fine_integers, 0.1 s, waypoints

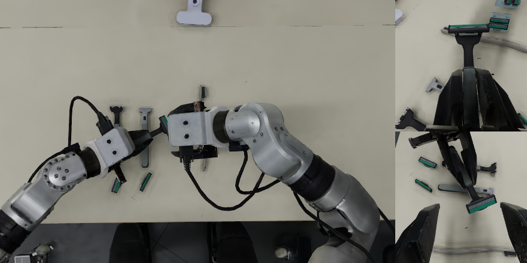R 294 9 126, 4 73 -68, 99 8 14, 60. L 297 67 73, 43 -77 -47, -90 -43 -11, 13. Camera 159 -31 852, 19 0 -98, -2 -100 0
29370,878,12596,-16380,-18945,-8600,6005,29729,6670,7307,19546,-13164,12575,1258

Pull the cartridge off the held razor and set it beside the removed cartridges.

29388,1109,12773,-16343,-18984,-8689,5952,29522,8914,8114,16940,-15607,11648,0
